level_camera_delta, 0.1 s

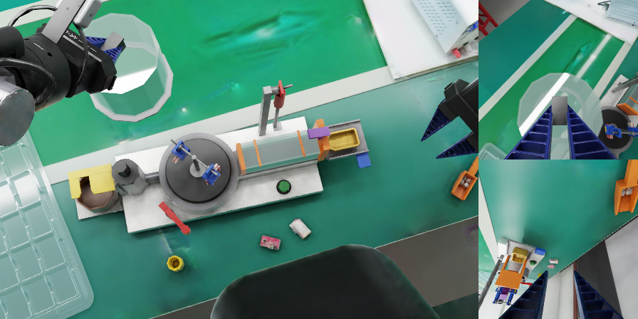R 336 983 253, -45 85 -28, 64 9 -77, 38. L -189 817 363, 40 71 58, 82 0 -57, 20. Camera 1119, 0 97 23, 100 0 0

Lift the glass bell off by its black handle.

R559540496505485488501 L487563511500495499480
